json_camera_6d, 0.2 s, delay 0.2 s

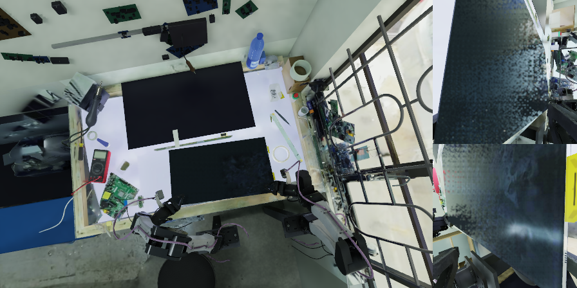R 265 213 1168, -78 -2 62, 60 21 77, 84. L -184 265 1162, 59 -55 59, 46 -37 -81, 79. Camera 1252, 0 -19 -98
{"right": {"position": [0.265, 0.213, 1.168], "rotation": [0.144, -0.977, 0.157, 0.604, 0.212, 0.768], "gripper": 0.084}, "left": {"position": [-0.184, 0.265, 1.162], "rotation": [-0.660, -0.751, -0.036, 0.461, -0.367, -0.808], "gripper": 0.079}}

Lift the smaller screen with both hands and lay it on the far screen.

{"right": {"position": [0.263, 0.199, 1.155], "rotation": [0.123, -0.983, 0.135, 0.571, 0.181, 0.801], "gripper": 0.069}, "left": {"position": [-0.196, 0.269, 1.156], "rotation": [-0.871, -0.490, -0.028, 0.230, -0.358, -0.905], "gripper": 0.054}}
